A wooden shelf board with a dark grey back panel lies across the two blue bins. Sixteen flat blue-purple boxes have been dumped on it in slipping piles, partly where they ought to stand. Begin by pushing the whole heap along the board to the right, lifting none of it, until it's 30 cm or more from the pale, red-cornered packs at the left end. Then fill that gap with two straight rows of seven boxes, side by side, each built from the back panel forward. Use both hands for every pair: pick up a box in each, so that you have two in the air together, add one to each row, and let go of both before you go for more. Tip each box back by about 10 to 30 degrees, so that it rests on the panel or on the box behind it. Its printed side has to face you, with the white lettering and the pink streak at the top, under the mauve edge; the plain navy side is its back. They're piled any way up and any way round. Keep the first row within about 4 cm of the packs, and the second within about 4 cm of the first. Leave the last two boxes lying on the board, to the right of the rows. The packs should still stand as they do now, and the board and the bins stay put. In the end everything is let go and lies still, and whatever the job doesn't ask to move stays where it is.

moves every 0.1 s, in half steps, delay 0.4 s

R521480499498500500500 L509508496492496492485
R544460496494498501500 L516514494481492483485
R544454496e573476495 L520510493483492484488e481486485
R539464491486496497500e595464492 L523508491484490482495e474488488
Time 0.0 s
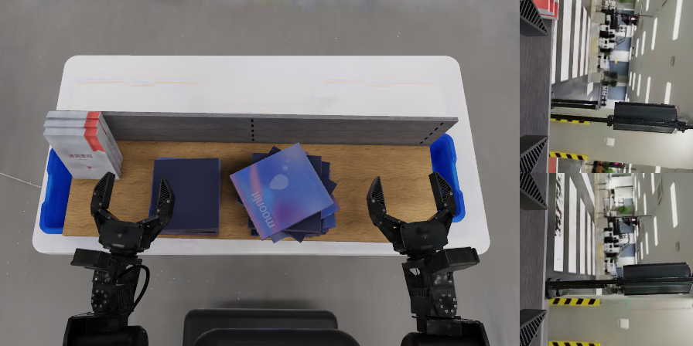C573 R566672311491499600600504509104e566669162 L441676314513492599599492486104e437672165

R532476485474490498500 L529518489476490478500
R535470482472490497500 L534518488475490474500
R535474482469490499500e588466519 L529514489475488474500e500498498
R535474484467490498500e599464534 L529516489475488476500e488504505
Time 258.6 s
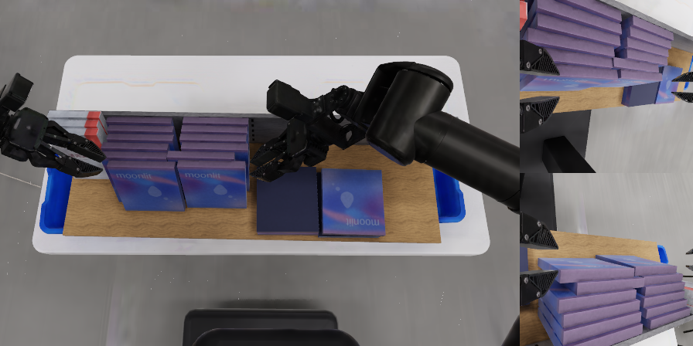C573 R495684311434574485503522597025e599623269 L419681314570569481498476403025e375631241

L480518497510494500481
L458538494518484502481
L444550487516480504486
L452552486514484501500
L464562487510488500500
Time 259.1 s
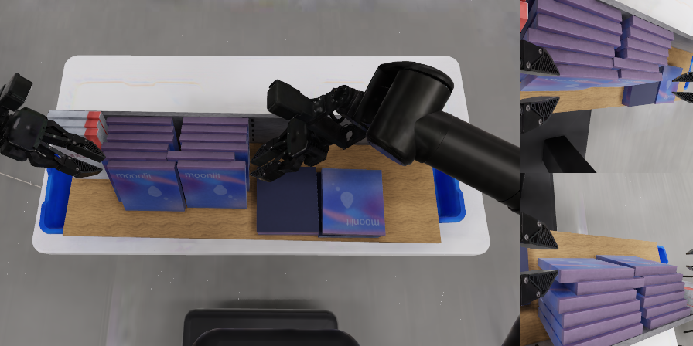C573 R495684311434574485503522597025e599623269 L418682314571569485499480402020e374630238

L474574488506490501500
L488552489
L496550493
L500562498
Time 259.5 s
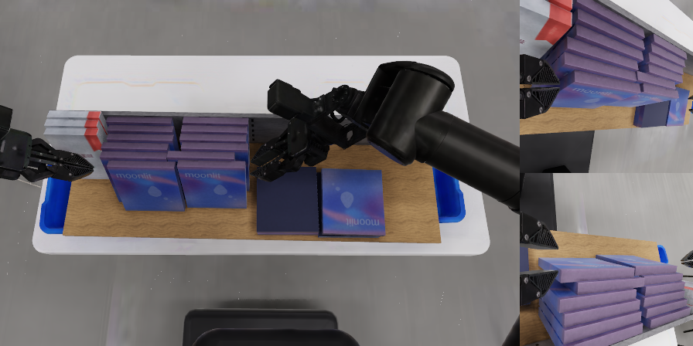C573 R496684311434574485503522597025e599623269 L408694313571571503512493401002e371627230

L501566494
L501558496
L500550498
L503546495
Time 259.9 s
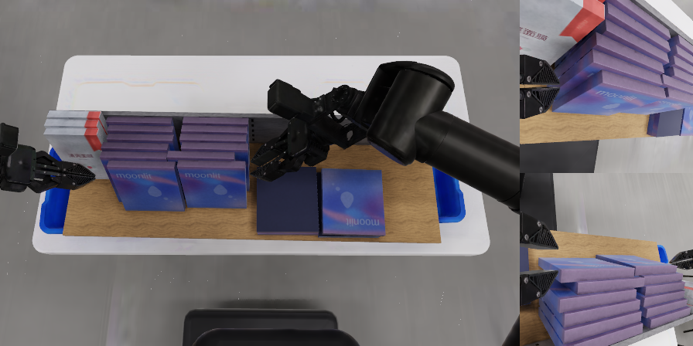C573 R496684311434574485503522597025e599623269 L407704312571571505513493401002e372630230

L507526498
L515512497
L519504498
L520504494
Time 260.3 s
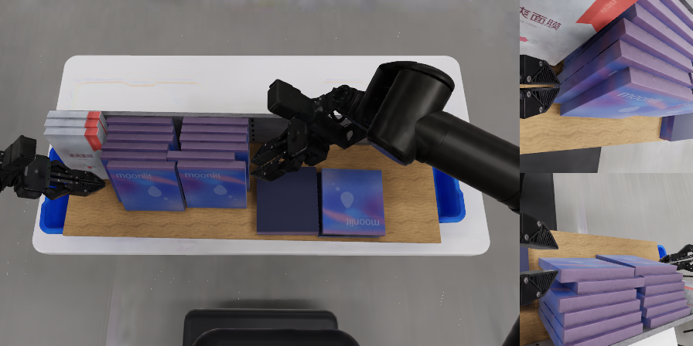C573 R496684311434574485503522597025e599623269 L408714312571571504513493401002e374636232

L509502496
L509502496
L513502497
L515502495
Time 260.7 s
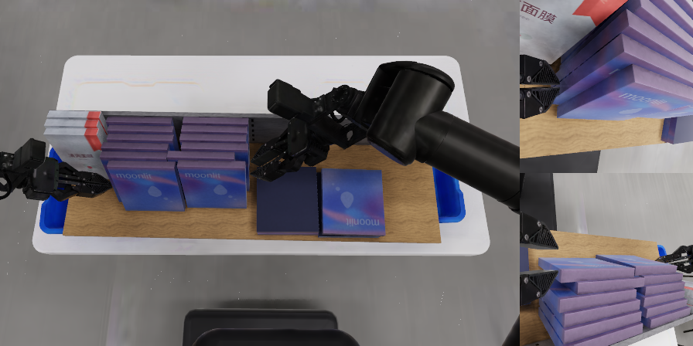C573 R496684311434574485503522597025e599623269 L411715312571571505514493401002e374637232

L515502495
L515502495
L515502495
L509502496
